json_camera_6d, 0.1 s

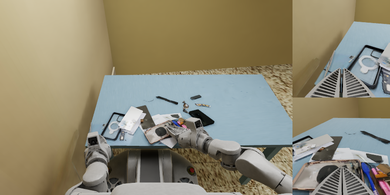R 112 153 937, -54 -14 83, 82 -29 49, 0. L -224 187 881, -23 -21 95, 96 -19 19, 3. Camera 795, 0 -70 -71
{"right": {"position": [0.112, 0.153, 0.937], "rotation": [-0.171, -0.949, -0.266, 0.824, -0.285, 0.489], "gripper": 0.000}, "left": {"position": [-0.224, 0.187, 0.881], "rotation": [-0.142, -0.958, -0.249, 0.963, -0.191, 0.188], "gripper": 0.003}}

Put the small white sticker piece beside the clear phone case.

{"right": {"position": [0.111, 0.152, 0.937], "rotation": [-0.171, -0.949, -0.266, 0.824, -0.285, 0.490], "gripper": 0.000}, "left": {"position": [-0.223, 0.194, 0.888], "rotation": [-0.138, -0.960, -0.245, 0.965, -0.186, 0.185], "gripper": 0.000}}
